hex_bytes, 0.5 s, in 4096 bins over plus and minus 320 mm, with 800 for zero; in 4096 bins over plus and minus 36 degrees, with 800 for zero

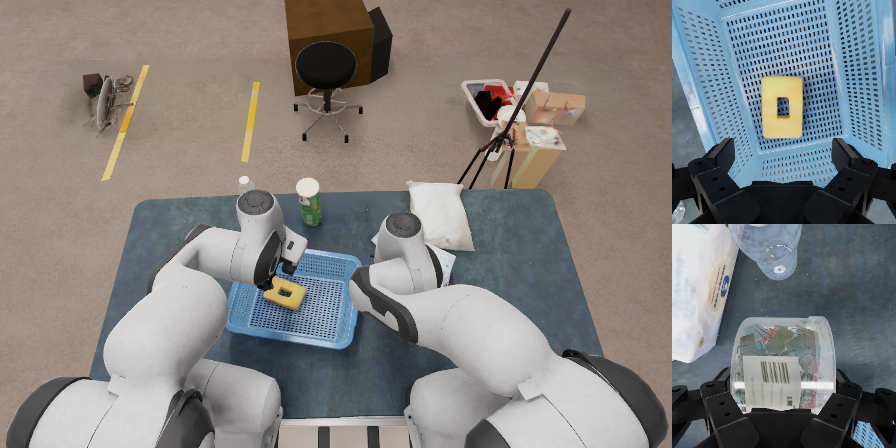R 130 1021 397, 0 100 0, -17 0 -99, 72. L -155 988 425, 0 100 -1, -36 -1 -93, 85. Camera 1174, 0 87 50, 100 0 0

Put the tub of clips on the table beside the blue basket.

8187FF9C98028047FCA108087FFA0A800800800003
